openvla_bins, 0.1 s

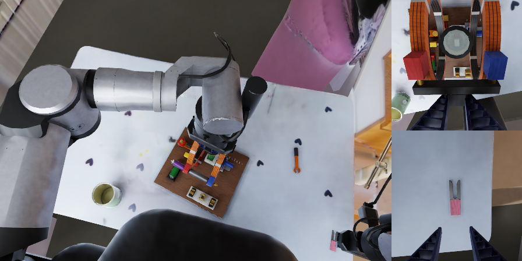R 451 356 771, 0 36 93, 95 30 -12, 38. L 36 50 692, -1 36 93, 89 43 -16, 22. Camera 915, 0 -37 -93

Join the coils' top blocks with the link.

128 128 128 128 128 128 94 129 127 128 128 128 128 0
